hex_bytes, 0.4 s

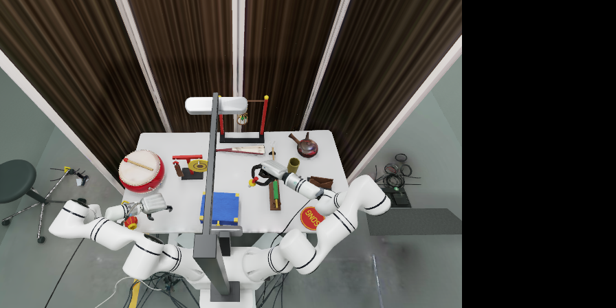R 83 1008 495, -81 50 -32, -46 -19 87, 16, tips -8 97 112, -26 113 143, -23 74 84, -38 78 71, -54 82 61. L -354 1193 410, 5 98 -18, 87 5 49, 75, tips -3 82 132, 10 143 151, 15 79 82, 32 81 74, 49 84 68. Camera 1309, -2 85 53, 100 2 0

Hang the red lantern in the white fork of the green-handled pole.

800800800800800800FFF80080080080080080080080080080080080080080080096E6358389A77EA7BD329800800800800800800800800800800800800800800800
